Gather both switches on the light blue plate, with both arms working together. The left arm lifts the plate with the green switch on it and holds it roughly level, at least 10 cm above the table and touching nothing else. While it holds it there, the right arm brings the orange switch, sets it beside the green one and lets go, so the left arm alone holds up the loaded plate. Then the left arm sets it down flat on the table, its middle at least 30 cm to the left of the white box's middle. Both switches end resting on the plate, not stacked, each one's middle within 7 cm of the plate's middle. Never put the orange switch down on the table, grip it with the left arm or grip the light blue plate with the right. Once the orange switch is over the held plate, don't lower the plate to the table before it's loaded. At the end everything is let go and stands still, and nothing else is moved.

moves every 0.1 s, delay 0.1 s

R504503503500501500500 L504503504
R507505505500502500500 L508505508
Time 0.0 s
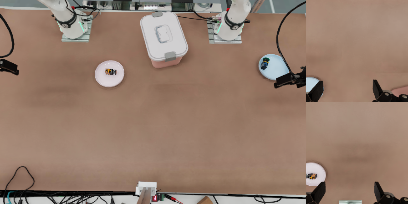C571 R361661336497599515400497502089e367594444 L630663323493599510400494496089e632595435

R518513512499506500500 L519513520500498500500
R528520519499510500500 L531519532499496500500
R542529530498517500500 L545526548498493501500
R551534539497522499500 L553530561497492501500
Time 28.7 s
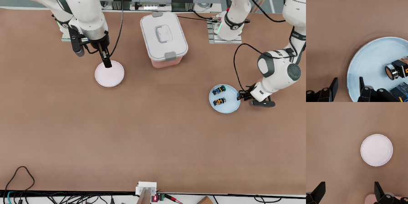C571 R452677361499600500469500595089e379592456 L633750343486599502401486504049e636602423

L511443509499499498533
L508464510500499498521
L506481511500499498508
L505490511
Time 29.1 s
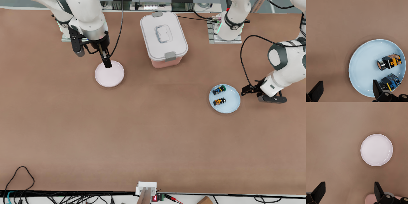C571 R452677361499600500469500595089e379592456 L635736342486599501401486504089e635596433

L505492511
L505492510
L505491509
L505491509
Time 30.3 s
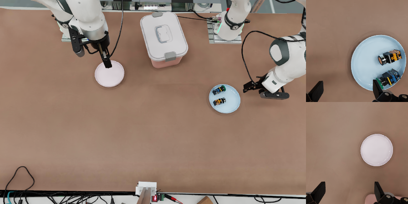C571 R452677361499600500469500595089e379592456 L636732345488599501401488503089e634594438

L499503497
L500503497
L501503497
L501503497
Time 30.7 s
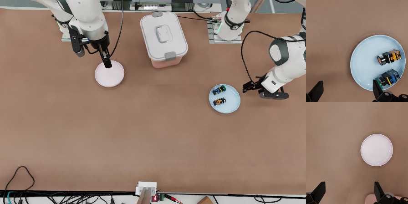C571 R452677361499600500469500595089e379592456 L636733345488599501401488503089e633594438

L500503497
L500502497
L500501496
L500500496
L500500496
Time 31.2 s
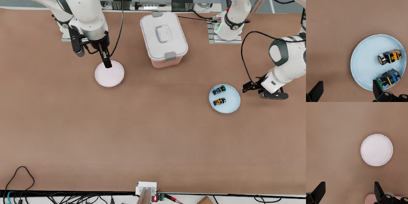C571 R452677361499600500469500595089e379592456 L636733345488599501401488503089e634595437

L500500497
hold
hold
hold
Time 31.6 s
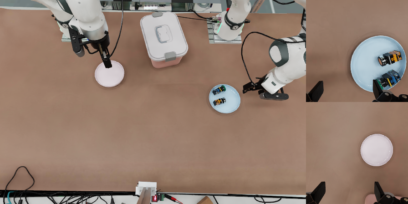C571 R452677361499600500469500595089e379592456 L636733344488599501401488503089e634595437

hold
hold
hold
hold
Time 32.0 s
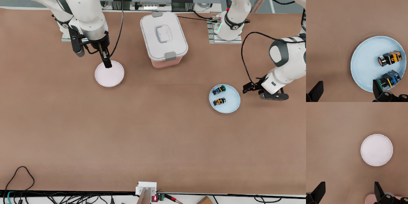C571 R452677361499600500469500595089e379592456 L636733344488599501401488503089e634595437

hold
hold
hold
hold
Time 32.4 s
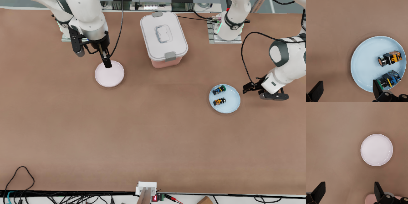C571 R452677361499600500469500595089e379592456 L636733344488599501401488503089e634595437

hold
hold
hold
hold
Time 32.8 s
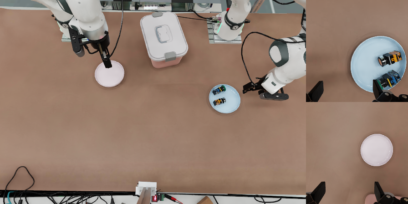C571 R452677361499600500469500595089e379592456 L636733344488599501401488503089e634595437

done
